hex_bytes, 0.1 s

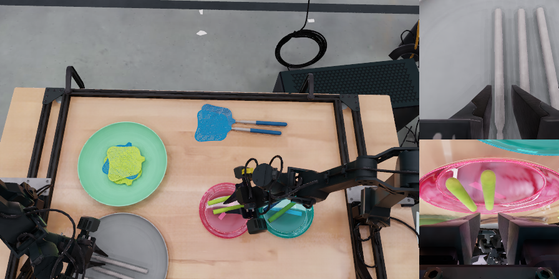R 59 985 198, -77 62 -16, 20 0 -98, 21. L -273 984 62, 64 75 -16, -26 1 -97, 17. Camera 1021, 1 93 37, 100 -1 0

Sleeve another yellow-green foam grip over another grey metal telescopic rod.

84E7FB83A7FA7FA7F2BDE7B5803850800800800C7E
